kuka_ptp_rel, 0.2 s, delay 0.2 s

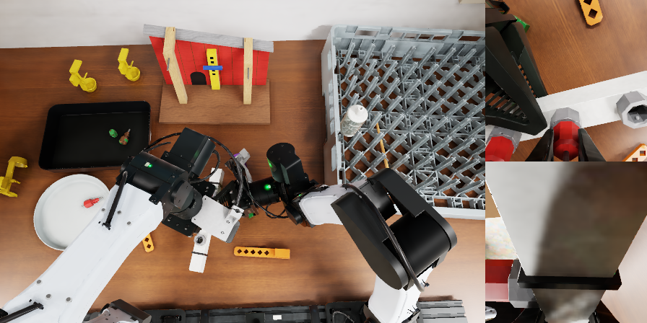R joints 32 115 41 45 -68 66, 240 84 89, -21 96 -18, -1 -18 -98, 24. L joints -27 83 63 -65 9 89, 215 103 131, -1 -19 -98, -89 46 -8, 17. Camera 70 27 792, 36 -1 -93, -4 -100 0

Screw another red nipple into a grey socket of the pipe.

R: PTP_REL {A1 0.04, A2 0.00, A3 -0.15, A4 0.60, A5 0.26, A6 0.23}
R: GRIP(39.3)
L: GRIP(2.6)
